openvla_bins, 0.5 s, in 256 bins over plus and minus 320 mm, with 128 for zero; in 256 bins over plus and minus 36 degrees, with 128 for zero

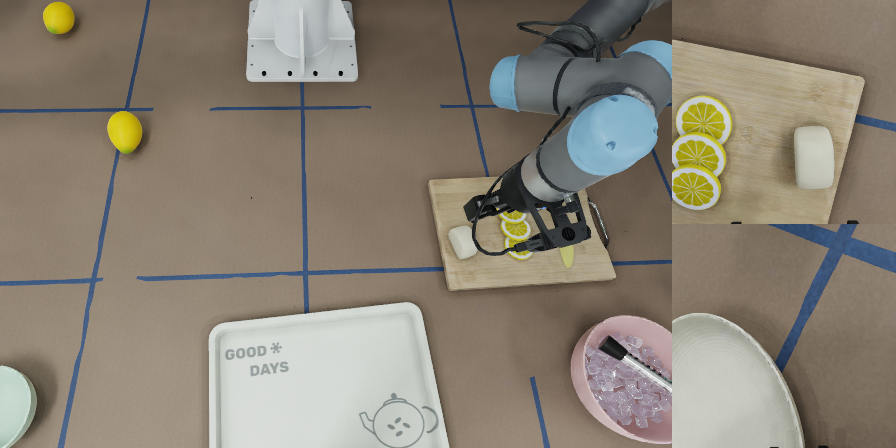R -915 -13 802, 40 9 91, -74 62 26, 28. L 271 -21 756, -9 26 96, -96 23 -15, 68. Camera 801, 5 -41 -91

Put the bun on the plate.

129 122 115 128 128 128 0 126 130 129 129 128 127 197
